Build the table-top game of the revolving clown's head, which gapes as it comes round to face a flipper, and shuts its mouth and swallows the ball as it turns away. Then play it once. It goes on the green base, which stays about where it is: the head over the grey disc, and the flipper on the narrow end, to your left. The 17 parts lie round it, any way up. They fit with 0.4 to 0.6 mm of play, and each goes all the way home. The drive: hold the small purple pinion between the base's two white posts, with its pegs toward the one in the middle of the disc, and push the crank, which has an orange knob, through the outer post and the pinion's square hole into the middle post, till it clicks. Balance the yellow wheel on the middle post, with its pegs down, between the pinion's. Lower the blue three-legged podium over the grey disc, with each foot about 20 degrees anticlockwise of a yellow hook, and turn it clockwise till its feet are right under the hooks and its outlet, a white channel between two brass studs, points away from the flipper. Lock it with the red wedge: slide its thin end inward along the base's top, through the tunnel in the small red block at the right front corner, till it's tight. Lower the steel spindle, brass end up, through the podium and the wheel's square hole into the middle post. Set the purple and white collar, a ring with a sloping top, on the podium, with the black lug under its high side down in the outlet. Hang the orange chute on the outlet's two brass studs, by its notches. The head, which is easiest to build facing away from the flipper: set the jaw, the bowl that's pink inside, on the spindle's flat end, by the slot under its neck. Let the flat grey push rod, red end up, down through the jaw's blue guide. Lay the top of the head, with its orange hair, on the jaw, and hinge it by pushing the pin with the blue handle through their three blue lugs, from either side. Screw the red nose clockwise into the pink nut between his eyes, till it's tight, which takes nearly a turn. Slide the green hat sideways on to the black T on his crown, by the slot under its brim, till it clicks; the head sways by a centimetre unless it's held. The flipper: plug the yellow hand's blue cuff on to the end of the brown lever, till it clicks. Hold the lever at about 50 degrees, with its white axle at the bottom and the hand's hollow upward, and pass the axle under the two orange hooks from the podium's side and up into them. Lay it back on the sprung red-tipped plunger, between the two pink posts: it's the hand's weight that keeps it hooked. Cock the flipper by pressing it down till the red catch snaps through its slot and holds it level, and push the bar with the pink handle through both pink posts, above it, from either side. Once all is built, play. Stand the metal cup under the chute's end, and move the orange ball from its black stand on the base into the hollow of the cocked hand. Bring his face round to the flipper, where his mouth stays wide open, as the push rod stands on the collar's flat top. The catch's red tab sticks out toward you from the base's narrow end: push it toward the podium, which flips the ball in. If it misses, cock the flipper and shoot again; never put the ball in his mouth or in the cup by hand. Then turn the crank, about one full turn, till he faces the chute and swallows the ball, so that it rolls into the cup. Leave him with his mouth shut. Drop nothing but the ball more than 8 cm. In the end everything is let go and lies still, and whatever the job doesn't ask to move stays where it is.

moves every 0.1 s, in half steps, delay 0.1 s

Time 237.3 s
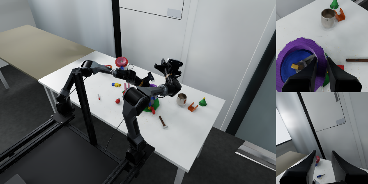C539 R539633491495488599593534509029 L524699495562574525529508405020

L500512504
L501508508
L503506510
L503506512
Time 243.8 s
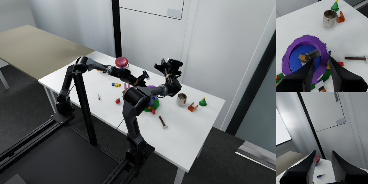C539 R539633491495488599593534509029 L518697496566572521531499405031

L501480490
L503478490502504496500
L505478491503504494500
L505480493
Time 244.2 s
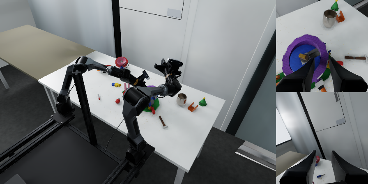C539 R539633491495488599593534509029 L518696495566572521530500405031

L502484496
L502490498
L502494500
hold
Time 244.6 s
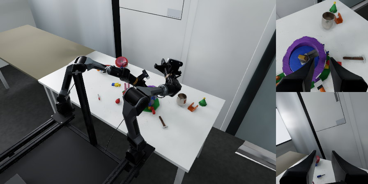C539 R539633491495488599593534509029 L518694495567571521530500405031

hold
hold
hold
hold
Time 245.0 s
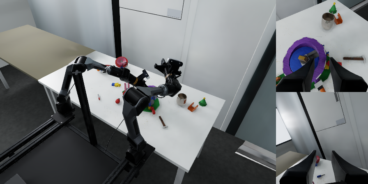C539 R539633491495488599593534509029 L518694495568571521529500404031

hold
R514500487502504498500
R529500475502508498500
R547516479502514498500
R557536493502516498500
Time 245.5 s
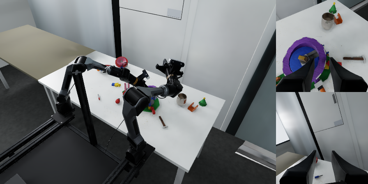C539 R544632489499487599594533505029 L518694495568571521529500404031

R558546503502516498500
R560554507500518498500
R558556507500518498500
R556556506498518498500
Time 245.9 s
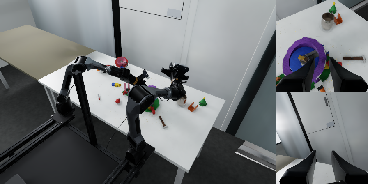C539 R554641490509487599595532495029 L518694495568571521529500404031

R556562506496520500500
R554568506494520499500
R550568506492520497500
R548572504490520497537
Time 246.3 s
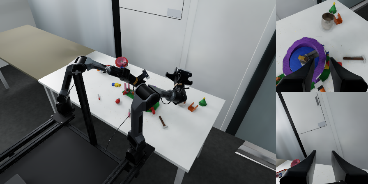C539 R564651491520489597594530484029 L518694495568571521529500404031

R546574501490520497537
R542572501490518499521
R540576501488518499500
R538578500486518498500
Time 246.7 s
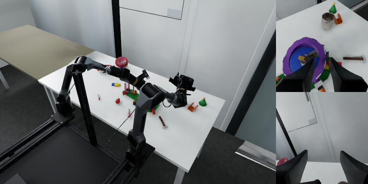C539 R572663491530494595592527472065 L518694495568571521529500404031

R534576498484518498500
R530580498484516498500
R529582495482516498500
R527580495482514498500
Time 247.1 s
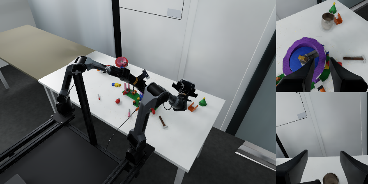C539 R579676490541502591589523460065 L518694495568571521529500404031

R523582493480514498500
R521584492480514498500
R517582492480512498500
R515584492480512498500
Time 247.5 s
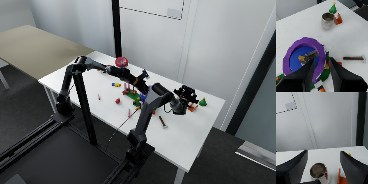C539 R585689488549511587585516450065 L518694495568571521529500404031

R515584490478512499500
R513582489478512499500
R512584487478510499500
R512584487476508499500
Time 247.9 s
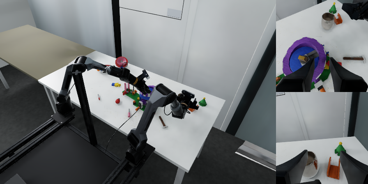C539 R588703486555521581581509442065 L518694495568571521529500404031

R509582489478508499500
R509576493478508499500
R510564497482506498500
R510550501484504498500
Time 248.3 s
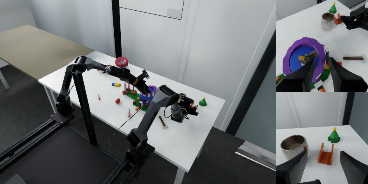C539 R591717483559531574578501437065 L518694495568571521529500404031

R508540503488502499500
R504530504490500499500
R503520510
R504514517
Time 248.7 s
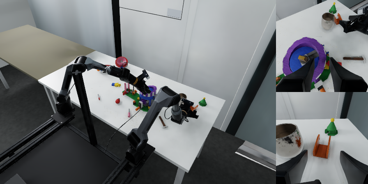C539 R592724483561536571577497436065 L518694495568571521529500404031

R506508519
R504506519
R504506517500500500500
R504508517
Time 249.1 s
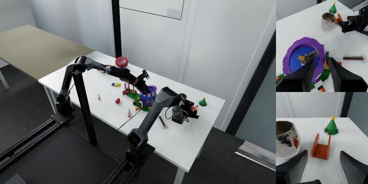C539 R594725485561536571577497436065 L518694495568571521529500404031

R502506514
R499502512
R495498509
R495496507
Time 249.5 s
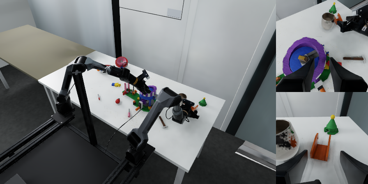C539 R595727486561536570576497435065 L518694495568571521529500404031

R493496507
R495496507
R495496507
R498496504
hold
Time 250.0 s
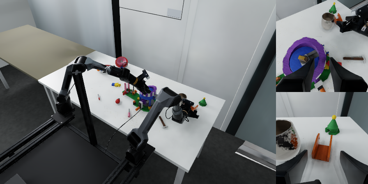C539 R595727486561536571577497436065 L518694495568571521529500404031

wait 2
R508504515498498498500
R515508526
R517514528
R516518522
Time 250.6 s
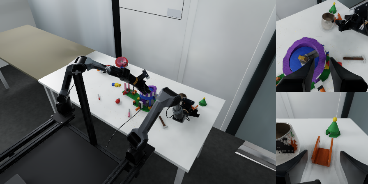C539 R597726490561535571577496437065 L518694495568571521529500404031

R514518516
R513516514
R511514511
R509512511
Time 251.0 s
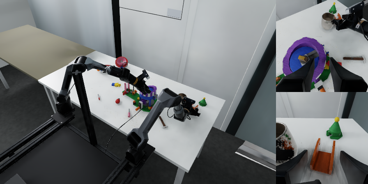C539 R599728493560536571577495437065 L518694495568571521529500404031

R509512511
R509512511
R507510509
R504510502500500502464
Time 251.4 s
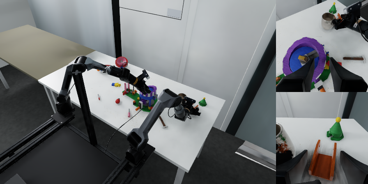C539 R601729495560536571578494437065 L518694495568571521529500404031

R500508500500500502464
R500508500500500502479
R498506500500500502486
R498506500500500502487
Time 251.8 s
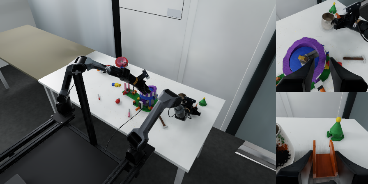C539 R601730495560536571578494437043 L518694495568571521529500404031

R498506498500502502487
R500506498
R500506498
R498504498
R498504498
R500504498
R498504498
R498504498
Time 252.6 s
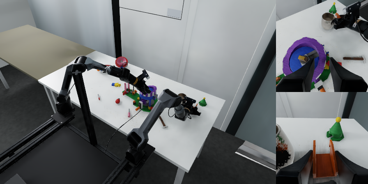C539 R601729495561536571577495437043 L518694495568571521529500404031

R498504500
hold
R498504498
R498504500
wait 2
R501482490500496500490
R504460482500492498490
R502450462499480494490
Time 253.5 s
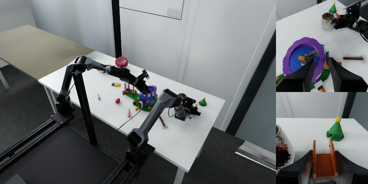C539 R600729494559537572578495438043 L518694495568571521529500404031

R506442446501472490490
R497444435503464488490
R486450434505460491490
R467462434505458495490
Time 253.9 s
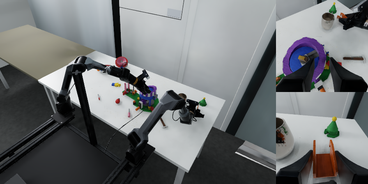C539 R600726483547538580587493452043 L518694495568571521529500404031

R461470439504460498490
R465472454504468498490
R470480464504474498490
R475482473504480498490
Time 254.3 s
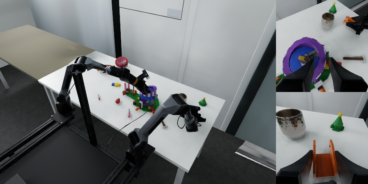C539 R594726474531539587595495468043 L518694495568571521529500404031

R479486475504484500490
R486484482504488498490
R493490491506492499490
R498496498506496497490
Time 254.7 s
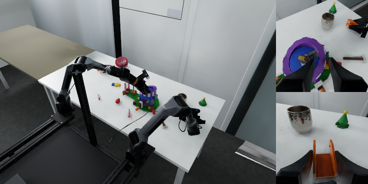C539 R591727471525539589597496474043 L518694495568571521529500404031

R500500500506498497490
R504500500504498496490
R506494501505498495490
R508494501505500495490
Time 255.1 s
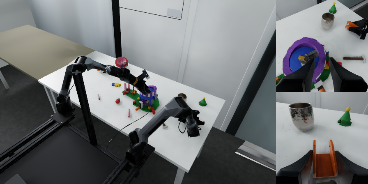C539 R590729471524539589597497475043 L518694495568571521529500404031

R510500499505500495490
R510500499
R508498497
R508498497
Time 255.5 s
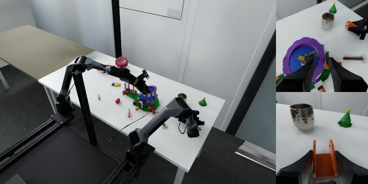C539 R590729472524536590597496476043 L518694495568571521529500404031

R508498497
R508498497
R509498495
R508498497
R506498497
R504498496
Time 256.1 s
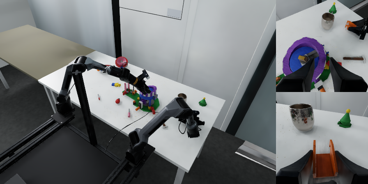C539 R590729472524536590597496476043 L518694495568571521529500404031

R504498496
hold
hold
hold
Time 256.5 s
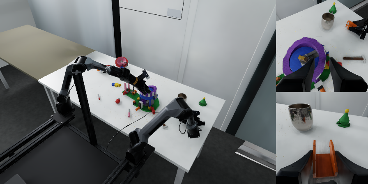C539 R591729471525536590597495475043 L518694495568571521529500404031

hold
hold
R500498502500500500514
R500500502500500500512
R500500502500500500508
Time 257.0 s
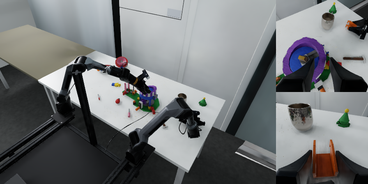C539 R591730471525537590597495475054 L518694495568571521529500404031

R498496502
R498494502
R498496502
R494484483
R488470464
R484462450
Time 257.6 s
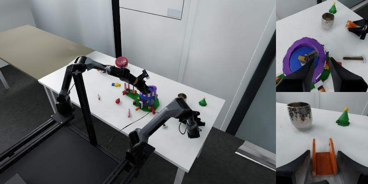C539 R591729468526537589596496474054 L518694495568571521529500404031

R480456447
R484468468
R487480486
R488490499
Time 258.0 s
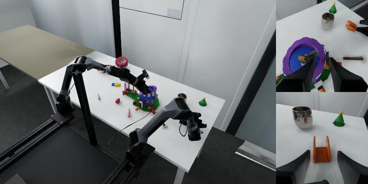C539 R590724462526537589596494474054 L518694495568571521529500404031

R490492499
R492492499
R494492499
R496496502
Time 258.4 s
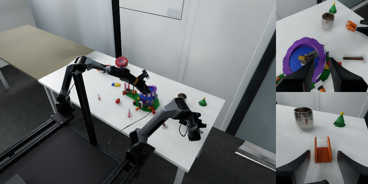C539 R589724462525536590597495475054 L518694495568571521529500404031

hold
hold
hold
R508486485498504502500
R516472470498510504500
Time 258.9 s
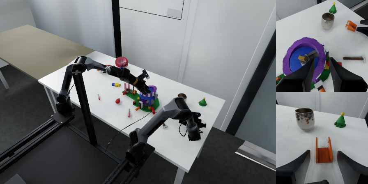C539 R589723462525536590597495475054 L518694495568571521529500404031

R538474464495524509500
R558486465490534513500
R568496468490542517500
R576498469492546517500
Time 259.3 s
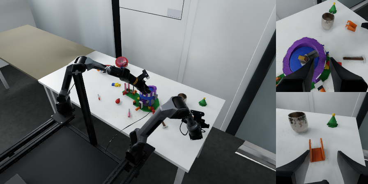C539 R595719456535541584592500462054 L518694495568571521529500404031

R578496471496548518500
R578492471498548516500
R572492472500546516500
R568492472502546516500
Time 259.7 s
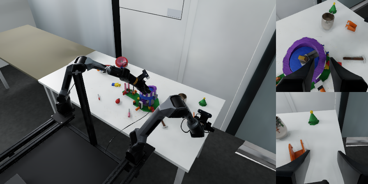C539 R606719451551547572579508439054 L518694495568571521529500404031

R564490471504546519500
R560490471504546519500
R556490472506546519500
R550490472506546517500
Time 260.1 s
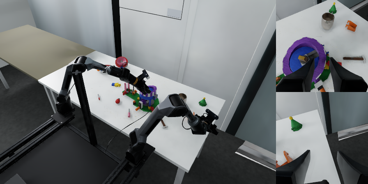C539 R615718446562552559560517422054 L518694495568571521529500404031

R546490471508544519500
R541490473510544519500
R537490472512544519512
R533492476514544520512
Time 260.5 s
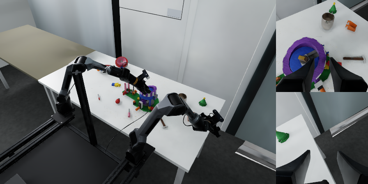C539 R621718441568557546537527411060 L518694495568571521529500404031

R527492477514542520505
R525494477516542520500
R518494480516542520500
R516494482516542520500
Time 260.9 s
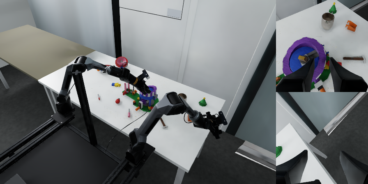C539 R624718436571561535512537408065 L518694495568571521529500404031

R512494485516540520500
R508496487518540522500
R503496488520540522500
R499498492520540522500
